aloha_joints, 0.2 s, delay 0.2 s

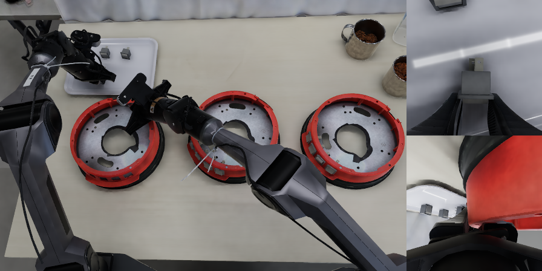R joints 51 153 -129 15 18 -18, 410 257 64, 41 67 -62, -85 53 0, 12. L joints 13 137 -106 -10 52 35, 509 385 25, 24 -8 -97, -27 -96 1, 23. Camera 0 1 853, 38 8 -92, 6 -100 -7
[0.224, 2.399, -1.854, -0.178, 0.907, 0.606, 0.23, 0.897, 2.665, -2.243, 0.264, 0.316, -0.320, 0.12]

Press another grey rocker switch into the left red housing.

[0.283, 2.230, -1.749, -0.179, 0.999, 0.689, 0.17, 0.899, 2.695, -2.236, 0.263, 0.283, -0.316, 0.00]
